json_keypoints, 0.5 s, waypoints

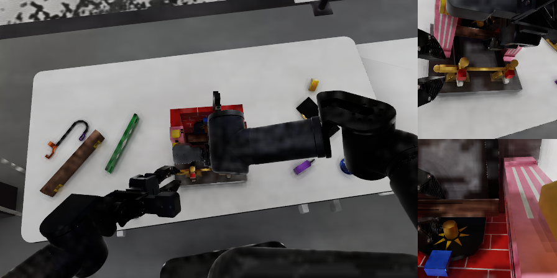R 475 -33 50, 55 -6 -83, 83 -9 55, 19. L 355 116 102, 39 -54 -75, -86 8 -50, 24. Camera 141 58 925, 35 -7 -93, -19 -98 0
{"right": {"points": [409.3, -26.0, 149.7, 459.1, -31.5, 38.9, 491.6, -35.1, 60.7]}, "left": {"points": [308.7, 179.9, 192.1, 336.1, 117.3, 91.1, 373.8, 114.0, 112.9]}}

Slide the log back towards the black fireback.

{"right": {"points": [409.0, -25.7, 149.5, 452.6, -30.4, 34.6, 497.6, -35.3, 64.7]}, "left": {"points": [308.4, 179.7, 192.0, 335.6, 117.2, 90.8, 373.9, 113.7, 113.0]}}
